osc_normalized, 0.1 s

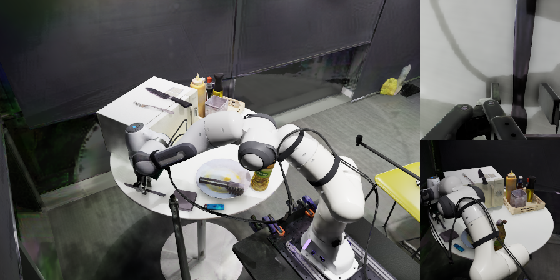R 563 508 11, 0 -1 -100, -65 76 0, 43. Camera -372 732 1031, 67 -39 -63, -50 -86 0

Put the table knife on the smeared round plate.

[-0.004, 0.004, 0.002, 0.000, 0.000, 0.000, 0.94]
